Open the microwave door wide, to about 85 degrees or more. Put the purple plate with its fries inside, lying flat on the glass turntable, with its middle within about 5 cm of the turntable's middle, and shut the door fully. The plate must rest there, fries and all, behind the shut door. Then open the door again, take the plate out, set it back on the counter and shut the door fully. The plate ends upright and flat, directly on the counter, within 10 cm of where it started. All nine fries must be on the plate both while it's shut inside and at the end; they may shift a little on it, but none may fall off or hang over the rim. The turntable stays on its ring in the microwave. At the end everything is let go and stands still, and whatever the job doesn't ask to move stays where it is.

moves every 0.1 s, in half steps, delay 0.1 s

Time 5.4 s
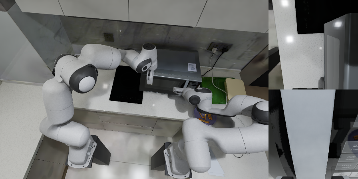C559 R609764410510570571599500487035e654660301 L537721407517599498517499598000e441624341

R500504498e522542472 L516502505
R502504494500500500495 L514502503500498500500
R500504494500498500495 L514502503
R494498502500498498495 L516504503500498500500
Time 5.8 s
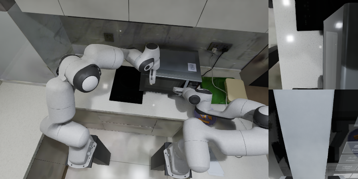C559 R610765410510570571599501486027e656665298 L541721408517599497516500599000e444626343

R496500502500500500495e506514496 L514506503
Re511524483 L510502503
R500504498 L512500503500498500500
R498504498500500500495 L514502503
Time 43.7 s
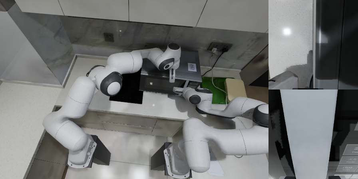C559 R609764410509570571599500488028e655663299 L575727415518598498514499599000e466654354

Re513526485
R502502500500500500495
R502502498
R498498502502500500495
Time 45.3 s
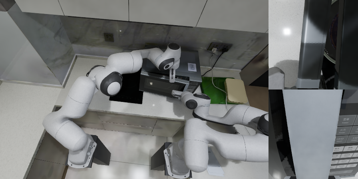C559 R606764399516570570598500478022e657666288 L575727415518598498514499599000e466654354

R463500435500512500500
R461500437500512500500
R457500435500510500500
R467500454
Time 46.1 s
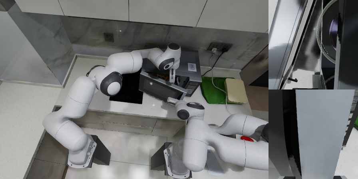C559 R597764381524570568594500467033e657666279 L575727415518598498514499599000e466654354

R484492469493496488514
R483488457488494477505
R496484468484492471500
R517486489484488471500e467418541
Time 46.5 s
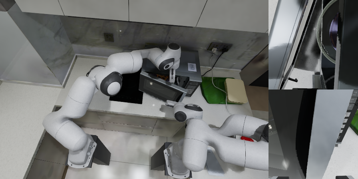C559 R594763375529571565595488471045e656662279 L575727415518598498514499599000e466654354

R548492502482488473500e458410531
R558492498482486475500
R564494495482486477496 L500520500
R568496491485486481500e463448489 L500540500
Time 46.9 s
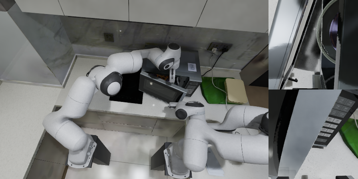C559 R604761375537571559592466483045e647645285 L575727415518598498514499599000e466655354

R566498493484486479495e456442503 L500556502
R560496498482482477500 L500554502
R548498500482480477500 L498530494
R546502497480480479500 L495514486
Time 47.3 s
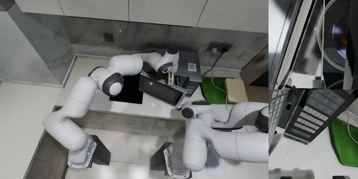C559 R617761374543571555586449499039e639635286 L575738415518598498513500599000e467658355

R542502499482480477500 L491504481
R538500505482478477500e470474530 L486506479
R533502508484480477500e472478534 L484504475
R533502508484480479500 L484500469
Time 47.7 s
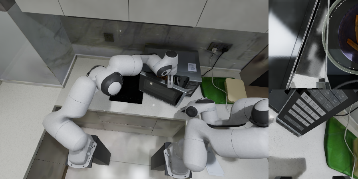C559 R626760374547571553575436519039e634629289 L574739411518598498514499599000e465655354

R520504504489486487500 L476500454
R514504499493492492500 L472500444
R506504498498496496500 L463500439
R500504498 L459500441
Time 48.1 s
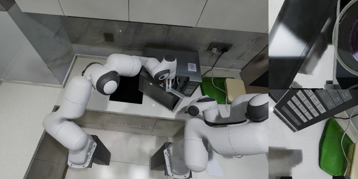C559 R630760375548570553566431530039e631627293 L569739401518598498514499599000e462646351

R482504503498496496495 L454500445
R467506509497492492495 L452500447
R447510516495488488494 L448498450
R441514518495486486495 L444498452
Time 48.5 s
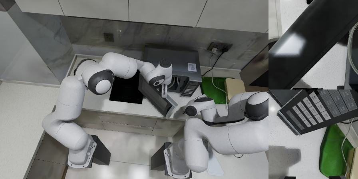C559 R627761377548569554563430533032e630627295 L562739392518598498514499599000e457637347

R439516521495486488495 L441500456
R441516518497486488500e498512552 L439500460
R441514518497488490500e492512555 L437500465
R439512521497488490500 L435498469
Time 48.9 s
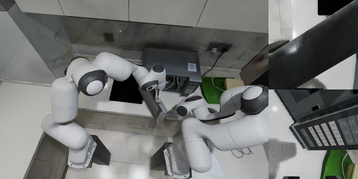C559 R612763382547565559551425542025e631630306 L549739381518598498514499599000e450628341

R441514520497486492500 L432498473
R445518520497484492500 L432500475
R445518522499482492500e494522551 L432500481
R442514524499480492500e482516553 L435500485
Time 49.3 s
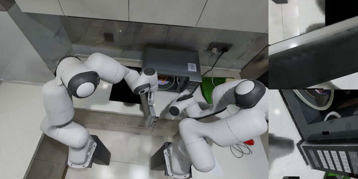C559 R599765387544563564541422547025e629634317 L536739376518598498514499599000e443621335

R442514524499480492500 L441498490
R446516524499480492500 L447498494
R448520524500482494500 L454498495
R446518526500482496500e483522545 L456500497
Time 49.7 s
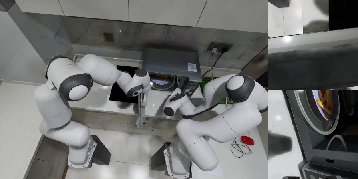C559 R586767393536560571529420552025e625637327 L525739374518598498514499599000e438617330

R446516530500484496500e471516546 L464492499
R446516532500486496500 L470486500
R452518534498492498500 L486462499
R460522531496496498500 L496444498
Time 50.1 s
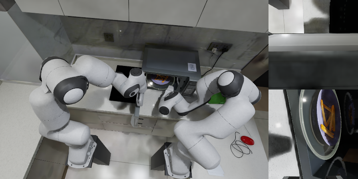C559 R574770400529558576522419554025e620641336 L519737374519598498514499599000e436614325

R462520535498496498500e483526535 L488452501
R464518535498496498500e473518536 L474474504
R466516533 L466496507
R474516530496498500500 L470494504
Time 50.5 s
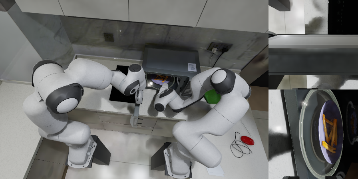C559 R565772408526558577520419555025e616646343 L516729374518598498514499599000e433611316

R482518525 L476492502
R484516525498498498500 L476494502
R480514526e480514522 L482500503
R484514521e477510520 L486500503
